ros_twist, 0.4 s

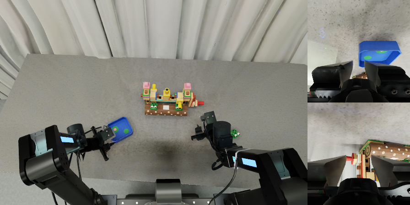R 333 -188 99, 70 17 -70, -23 97 0, 49. L 276 245 57, 31 -57 -77, 88 47 0, 25. Camera 55 30 936, 43 1 -90, -1 -100 -2

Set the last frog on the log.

right_twist: {linear: {x: -0.040, y: -0.102, z: -0.015}, angular: {x: 0.00, y: 0.06, z: 0.32}}
right_gripper: {position: 0.050}
left_twist: {linear: {x: 0.000, y: 0.000, z: 0.000}, angular: {x: 0.00, y: 0.00, z: 0.00}}
left_gripper: {position: 0.025}
